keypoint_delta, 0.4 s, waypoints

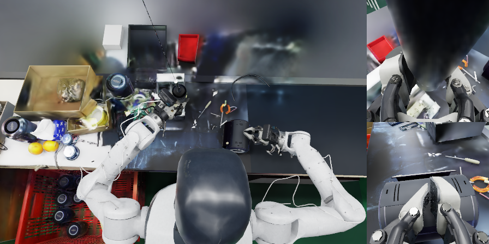R 284 1085 292, -95 18 26, 27 -1 96, 0. L -5 921 406, 69 12 72, 71 8 -70, 34. Camera 1219, 0 95 30, 100 1 0

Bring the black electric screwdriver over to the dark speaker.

R500502499499500500499500500 L435512547444478555489479501
